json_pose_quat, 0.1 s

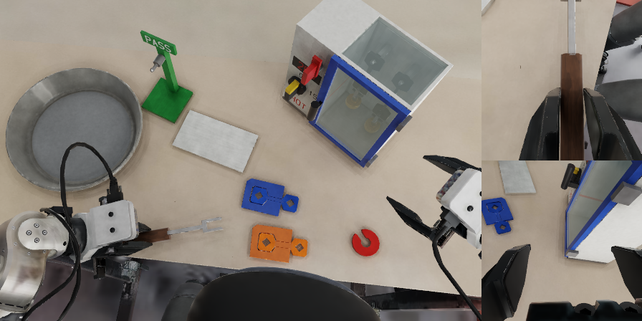R 278 -162 159, 55 65 -53, 84 -47 29, 70. L 150 195 60, 26 -60 -76, -93 -36 -3, 18. Camera 72 32 681, 34 7 -94, 19 -98 0
{"right": {"position": [0.278, -0.162, 0.159], "rotation": [0.125, -0.719, -0.500, -0.466], "gripper": 0.070}, "left": {"position": [0.150, 0.195, 0.060], "rotation": [0.184, 0.771, -0.535, 0.295], "gripper": 0.018}}

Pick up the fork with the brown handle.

{"right": {"position": [0.269, -0.097, 0.172], "rotation": [0.173, -0.658, -0.595, -0.428], "gripper": 0.058}, "left": {"position": [0.152, 0.183, 0.109], "rotation": [0.171, 0.751, -0.541, 0.338], "gripper": 0.000}}
